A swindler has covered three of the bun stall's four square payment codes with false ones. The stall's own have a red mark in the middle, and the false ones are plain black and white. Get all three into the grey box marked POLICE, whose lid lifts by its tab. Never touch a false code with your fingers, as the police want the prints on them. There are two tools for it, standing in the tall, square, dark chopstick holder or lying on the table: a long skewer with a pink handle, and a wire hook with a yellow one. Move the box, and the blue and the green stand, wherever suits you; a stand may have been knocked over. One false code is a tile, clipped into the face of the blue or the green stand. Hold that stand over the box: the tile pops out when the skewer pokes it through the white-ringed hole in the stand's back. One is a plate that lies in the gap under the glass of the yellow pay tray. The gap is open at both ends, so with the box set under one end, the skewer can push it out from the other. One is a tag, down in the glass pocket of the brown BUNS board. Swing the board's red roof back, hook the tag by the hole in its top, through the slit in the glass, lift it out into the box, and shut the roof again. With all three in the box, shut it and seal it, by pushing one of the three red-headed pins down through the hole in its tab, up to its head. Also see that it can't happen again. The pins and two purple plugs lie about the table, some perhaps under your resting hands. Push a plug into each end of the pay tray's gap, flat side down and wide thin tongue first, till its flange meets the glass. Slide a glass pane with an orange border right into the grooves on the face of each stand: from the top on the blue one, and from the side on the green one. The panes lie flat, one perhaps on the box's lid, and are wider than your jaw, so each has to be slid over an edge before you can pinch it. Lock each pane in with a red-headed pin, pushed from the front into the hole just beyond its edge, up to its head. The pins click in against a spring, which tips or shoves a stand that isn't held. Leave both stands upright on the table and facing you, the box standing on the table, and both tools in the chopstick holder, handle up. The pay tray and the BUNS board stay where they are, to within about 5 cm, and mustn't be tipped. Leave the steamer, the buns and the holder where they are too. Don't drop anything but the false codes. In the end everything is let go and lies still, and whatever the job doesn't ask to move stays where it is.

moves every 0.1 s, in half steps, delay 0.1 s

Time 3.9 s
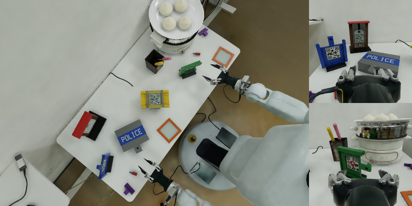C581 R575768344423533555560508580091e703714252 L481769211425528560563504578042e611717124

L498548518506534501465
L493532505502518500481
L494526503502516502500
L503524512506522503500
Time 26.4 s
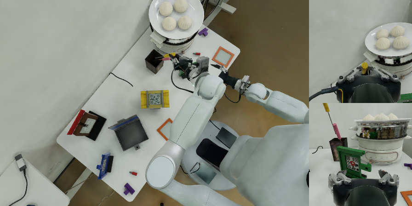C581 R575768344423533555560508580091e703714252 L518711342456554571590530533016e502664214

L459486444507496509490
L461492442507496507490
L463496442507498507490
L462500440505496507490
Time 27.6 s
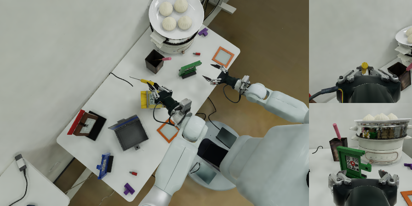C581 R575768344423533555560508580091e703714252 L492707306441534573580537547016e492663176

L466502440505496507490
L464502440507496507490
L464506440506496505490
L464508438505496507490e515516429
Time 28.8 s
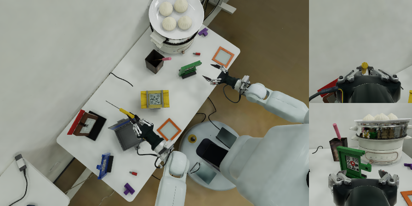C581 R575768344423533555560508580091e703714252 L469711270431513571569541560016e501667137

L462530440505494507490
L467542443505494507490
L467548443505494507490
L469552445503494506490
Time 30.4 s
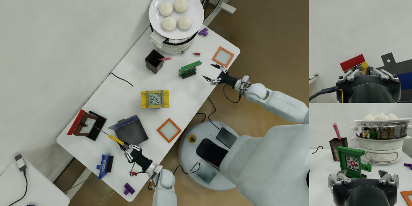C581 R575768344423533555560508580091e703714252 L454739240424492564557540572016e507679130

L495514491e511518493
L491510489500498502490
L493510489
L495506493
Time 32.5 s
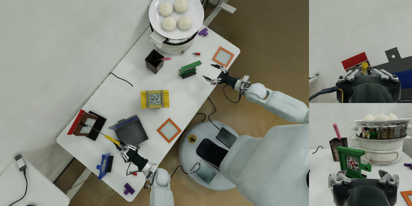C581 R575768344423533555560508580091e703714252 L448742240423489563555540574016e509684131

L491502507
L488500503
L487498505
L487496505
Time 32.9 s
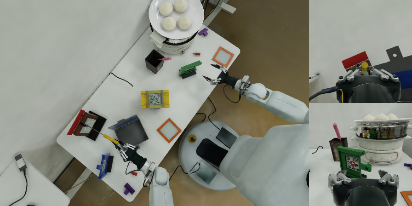C581 R575768344423533555560508580091e703714252 L446743241423489563554540574016e509685132

L487496507e506508497
L485496505e507508495
L486500503
L492502501
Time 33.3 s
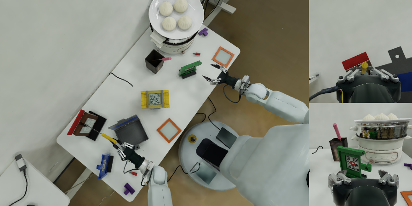C581 R575768344423533555560508580091e703714252 L444742242423489563554540574016e509686132

hold
hold
hold
L498492500
L500484498
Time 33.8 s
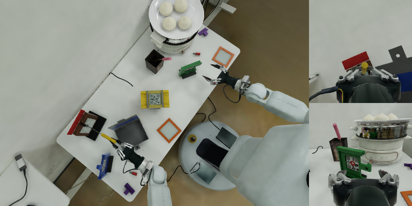C581 R575768344423533555560508580091e703714252 L443742242423489563554540574016e509686132

L502476498
L504474498
L504462500
L502456500
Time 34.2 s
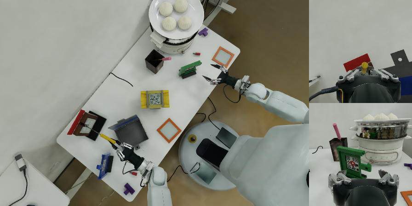C581 R575768344423533555560508580091e703714252 L443738242423489562554540574016e510684130

L502450502e508482475
L502450502e511484473
L502448500
L504444500
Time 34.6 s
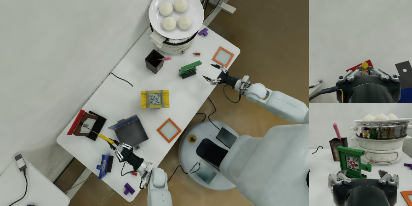C581 R575768344423533555560508580091e703714252 L443729242423489562554541574016e511680126

L504436500
L504432502
L504432502
L504430502
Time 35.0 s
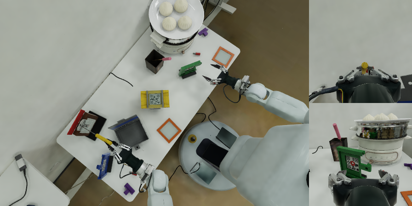C581 R575768344423533555560508580091e703714252 L443717242423489562554540574016e512674121

L504430502
L504430502
L504456502
L504482502
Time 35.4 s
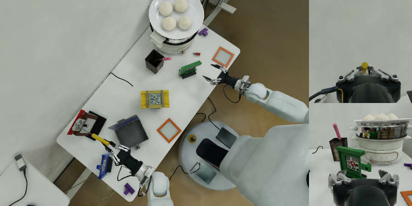C581 R575768344423533555560508580091e703714252 L443704242423488562554540574016e513669118

L504500500
hold
hold
hold
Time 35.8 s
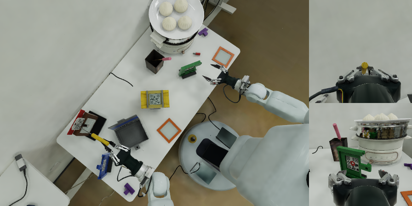C581 R575768344423533555560508580091e703714252 L444703242423489562554540574016e514668117

hold
hold
hold
hold
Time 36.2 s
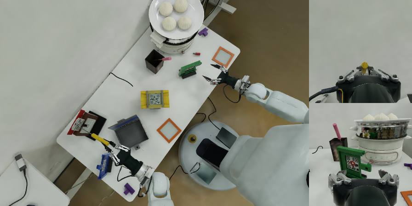C581 R575768344423533555560508580091e703714252 L444704242423489562554540574016e514668117

hold
hold
hold
hold
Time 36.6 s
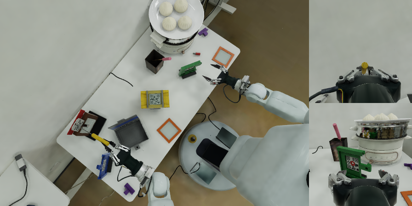C581 R575768344423533555560508580091e703714252 L444704242423489562554540574016e514668117

hold
hold
hold
hold
hold
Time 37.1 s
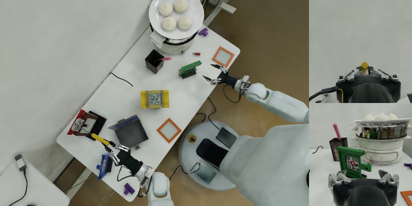C581 R575768344423533555560508580091e703714252 L444704242423489562554540574016e514668117

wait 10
L513498495
L525496488
L542494482
L552492477498502500490
L559496475496502502490
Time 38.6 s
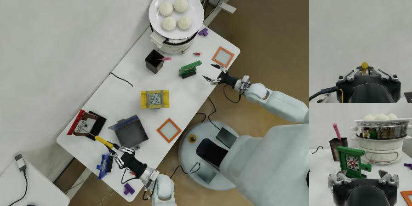C581 R575768344423533555560508580091e703714252 L450702239423488563554540574016e516666114

L561498474
L563506474498502502490
L563508474496502504490
L561516474496502502490
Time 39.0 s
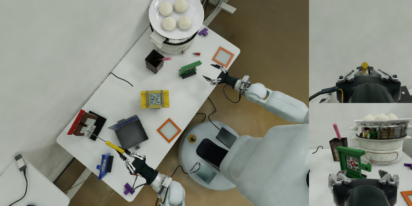C581 R575768344423533555560508580091e703714252 L462702233424488564553544572016e519662110

L563518476498504502490
L561524476
L559528473498504502490
L559530475
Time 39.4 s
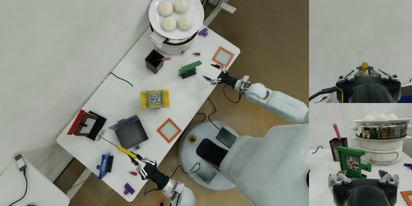C581 R575768344423533555560508580091e703714252 L474705228426486566554546571016e521661108

L555534475498504500490
L556538479
L554542477498504500490
L552546481500506500490
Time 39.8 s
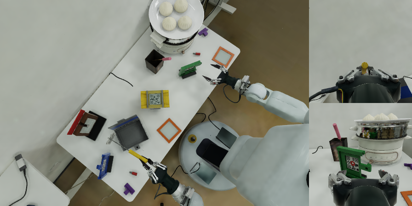C581 R575768344423533555560508580091e703714252 L488711223428485568556547568016e522662107

L548548478500506498490
L546552480500506498490e510526497
L544554482500506498490e513530495
L540556482500506496490
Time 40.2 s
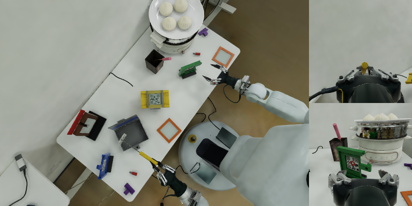C581 R575768344423533555560508580091e703714252 L498720219432485572559546566016e523667108

L538556482500506496490
L521536488
L517536492500504498490
L519536494502504498490
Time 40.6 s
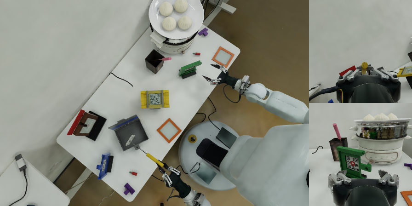C581 R575768344423533555560508580091e703714252 L503728217434485574562544564016e523672108

L519542492500504496490
L509524495e517516492
L504520496e519516490
L504520496
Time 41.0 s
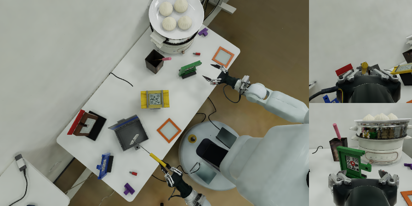C581 R575768344423533555560508580091e703714252 L506733216436486575565543563016e525676108

L504522498502502498490
L502518498
L502516498
L504516498e517512492
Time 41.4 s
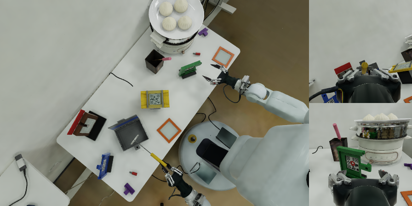C581 R575768344423533555560508580091e703714252 L508737215436486576566542563016e527679108

L504516498500502498490e521512488
L502514496
L498506498
L498502500
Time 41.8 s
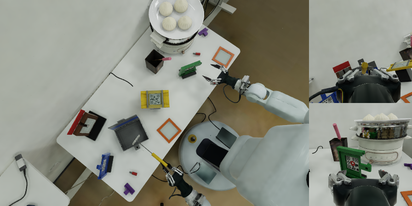C581 R575768344423533555560508580091e703714252 L508740215437486576567541562016e529680107

hold
hold
hold
hold
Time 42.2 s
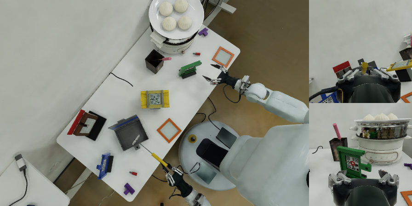C581 R575768344423533555560508580091e703714252 L508740215437486576567541562016e529680107

hold
hold
hold
hold
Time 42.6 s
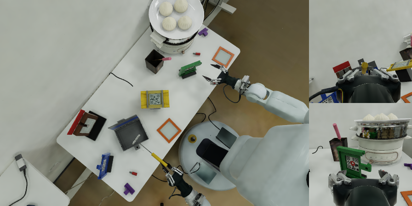C581 R575768344423533555560508580091e703714252 L508740215437486576567541562016e529680107

hold
hold
hold
hold
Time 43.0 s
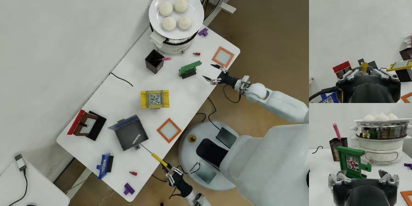C581 R575768344423533555560508580091e703714252 L508740215437486576567541562016e529680107

hold
hold
hold
hold
hold
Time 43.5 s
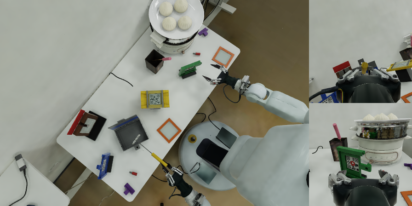C581 R575768344423533555560508580091e703714252 L508740215437486576567541562016e529681107

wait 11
L500518500
L500536500
L498552500
L498558498e530546503
L498552500e534540497
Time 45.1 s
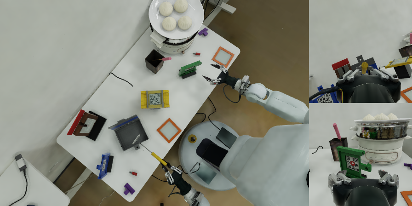C581 R575768344423533555560508580091e703714252 L508749216437486577567540562016e531687109

L494546497
L485514507493498493490
L479486514487500485490
L478460524488502483490
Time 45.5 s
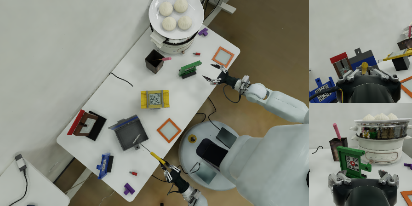C581 R575768344423533555560508580091e703714252 L505754216436494576568540561016e533687108

L477458526488502483490e484436482
L477458528490500483490e485438485
L475460528490500483490
L475460530488502483490
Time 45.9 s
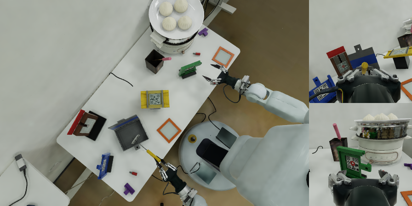C581 R575768344423533555560508580091e703714252 L500748220435509576573537558016e529675105

L471458529488502483490
L471462531490502483490
L471466533490502483490
L469468533487502485490
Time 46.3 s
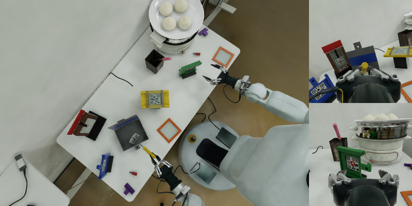C581 R575768344423533555560508580091e703714252 L494743225438526574578532554016e526663104

L467466533487502485490
L465468533489500485490
L465470533489500485490
L465474535488502483490
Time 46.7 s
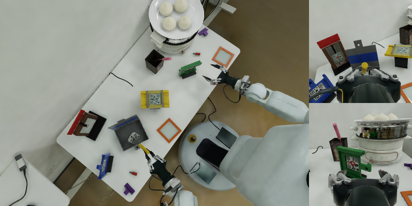C581 R575768344423533555560508580091e703714252 L487740230443542570582526551016e526657104

L461474534487502485490
L459474534489500487490
L457480534489500485490
L457484532487500485490
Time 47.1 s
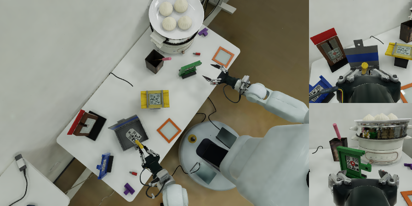C581 R575768344423533555560508580091e703714252 L480737236450557566585519548016e524660105

L453482532487500485490
L455488534489500485490
L451492531489498485490
L457498528489500485490
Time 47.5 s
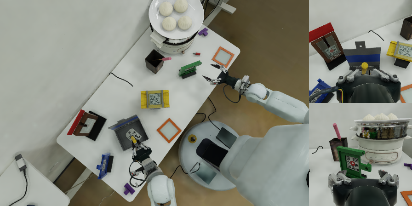C581 R575768344423533555560508580091e703714252 L473736243459569559588513546016e519669111

L461494524491500487490
L468498515491498491490
L477496508494500497490
L483498506494500497490
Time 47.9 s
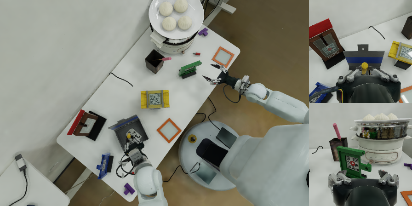C581 R575768344423533555560508580091e703714252 L467736247465576555588507546016e511667120

L487504505495500493490
L485500509494502495490
L484500504494500495490
L485500507494500495490
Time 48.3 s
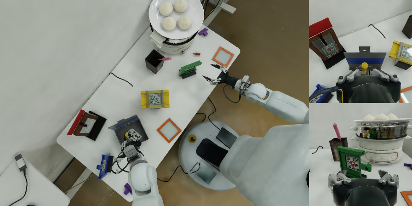C581 R575768344423533555560508580091e703714252 L464736249468579553589505546016e507661124

L485502507494500495490
L490502503
L494500499
Le498486504
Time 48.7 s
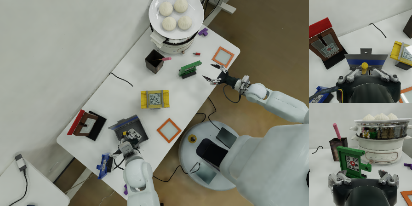C581 R575768344423533555560508580091e703714252 L462736250470581551589504546016e504657128

Le498488504
hold
hold
hold
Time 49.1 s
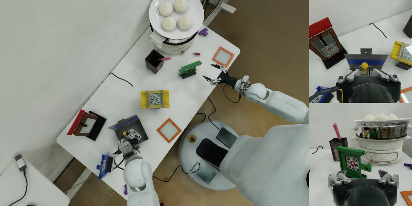C581 R575768344423533555560508580091e703714252 L462736250470581550589504546016e504655128

hold
hold
hold
hold
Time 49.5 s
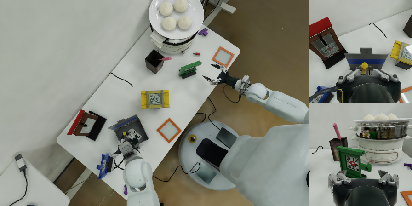C581 R575768344423533555560508580091e703714252 L462736250470581550589504545016e504655128

L500482500
L500464500
L500440500e500436502
L500430500e502418504
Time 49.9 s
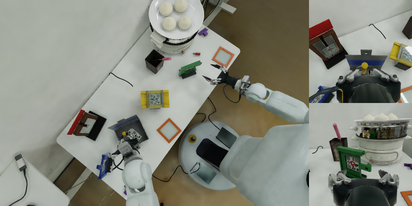C581 R575768344423533555560508580091e703714252 L462731250471582550589503546016e504649128

L500418504500502502490
L503416506
L517410516504502498490
L530402523508502499490
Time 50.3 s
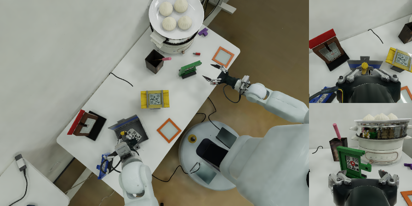C581 R575768344423533555560508580091e703714252 L464714252473581551589501545016e506635129

L535404535510502499490
L542410546510504499490
L537434552508504499490
L533454557508502501490e501448536
